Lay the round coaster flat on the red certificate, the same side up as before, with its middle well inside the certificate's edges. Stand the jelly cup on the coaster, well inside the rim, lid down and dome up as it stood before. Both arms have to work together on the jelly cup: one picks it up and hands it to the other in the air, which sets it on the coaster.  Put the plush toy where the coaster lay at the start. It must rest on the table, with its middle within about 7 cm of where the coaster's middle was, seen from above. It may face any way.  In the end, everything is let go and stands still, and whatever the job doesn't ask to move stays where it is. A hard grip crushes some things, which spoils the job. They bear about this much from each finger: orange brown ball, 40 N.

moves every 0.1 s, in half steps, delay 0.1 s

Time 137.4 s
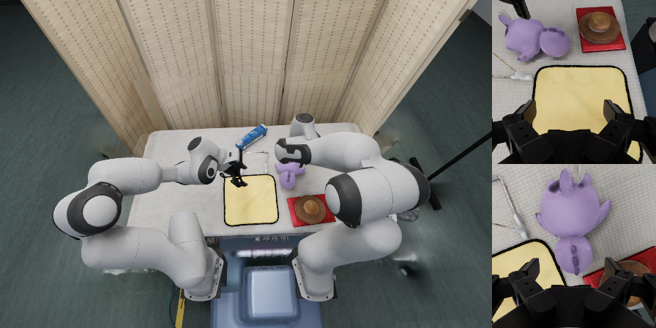C558 R558745400500600500595500469085e576618303 L502739380557582502504500400085e404634297

done
